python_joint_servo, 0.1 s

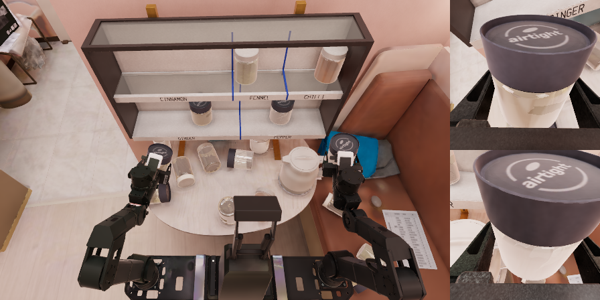R joints 5 66 -20 -40 -20 -7, 314 -360 552, 95 -27 -17, -24 -95 19, 85. L joints -8 75 -26 -29 5 14, 335 283 505, 92 -4 -39, -16 -94 -30, 84. Camera -173 23 1320, 57 1 -82, -1 -100 -3
right.servo_j([0.094, 1.156, -0.354, -0.705, -0.351, -0.130])
right.gripper.move(0.085)
left.servo_j([-0.148, 1.312, -0.450, -0.513, 0.094, 0.238])
left.gripper.move(0.084)

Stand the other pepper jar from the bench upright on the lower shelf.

right.servo_j([0.182, 1.248, -0.384, -0.800, -0.388, -0.081])
right.gripper.move(0.043)
left.servo_j([-0.097, 1.382, -0.396, -0.758, 0.100, 0.156])
left.gripper.move(0.044)
